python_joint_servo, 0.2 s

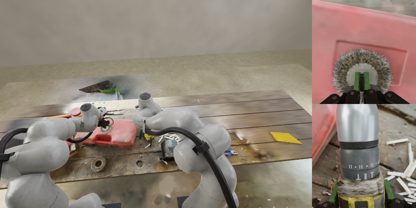R joints 15 15 12 -115 -4 134 5, 557 -32 185, 8 4 -100, 44 -90 0, 58. L joints 26 17 -23 -127 11 154 -5, 603 327 125, 21 -1 -98, 2 -100 1, 3. Camera -40 -69 1083, 67 -5 -74, -8 -100 -1
right.servo_j([0.260, 0.262, 0.208, -1.999, -0.074, 2.344, 0.089])
right.gripper.move(0.058)
left.servo_j([0.450, 0.295, -0.401, -2.213, 0.199, 2.683, -0.081])
left.gripper.move(0.003)

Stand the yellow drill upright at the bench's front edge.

right.servo_j([0.255, 0.208, 0.214, -1.957, -0.057, 2.244, 0.077])
right.gripper.move(0.018)
left.servo_j([0.431, 0.306, -0.389, -2.203, 0.231, 2.686, -0.109])
left.gripper.move(0.000)
